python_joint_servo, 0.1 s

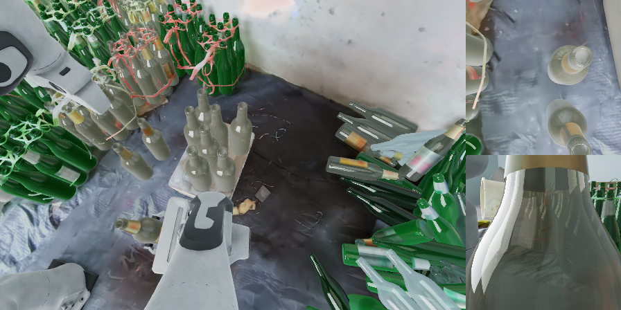R joints 2 -1 21 -162 97 106 -115, 253 12 210, -18 96 -23, 98 19 0, 66. L joints 2 -11 -5 -123 -1 112 54, 492 249 405, 0 1 -100, -20 -98 0, 51. Camera 269 -223 866, 39 12 -91, 30 -95 0
right.servo_j([0.032, -0.024, 0.358, -2.831, 1.686, 1.852, -2.013])
right.gripper.move(0.066)
left.servo_j([0.030, -0.197, -0.088, -2.151, -0.016, 1.953, 0.941])
left.gripper.move(0.051)

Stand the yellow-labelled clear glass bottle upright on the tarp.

right.servo_j([0.131, 0.106, 0.450, -2.731, 1.887, 1.916, -2.069])
right.gripper.move(0.025)
left.gripper.move(0.052)
